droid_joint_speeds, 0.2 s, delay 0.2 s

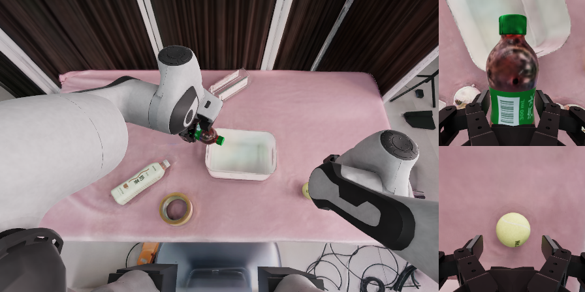R joints -3 -15 -14 -166 -5 152 33, 334 -342 117, 1 2 -100, -100 1 -1, 72. L joints -18 6 -1 -131 -3 138 51, 494 69 168, -1 -3 -100, -91 41 -1, 55. Camera 143 -20 849, 40 2 -92, 2 -100 -1

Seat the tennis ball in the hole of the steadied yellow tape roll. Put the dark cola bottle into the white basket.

[0.03, 0.13, 0.03, 0.00, 0.00, 0.11, 0.07, 0.00, -0.18, 0.04, -0.10, 0.10, 0.06, -0.07, -0.69, 0.81]
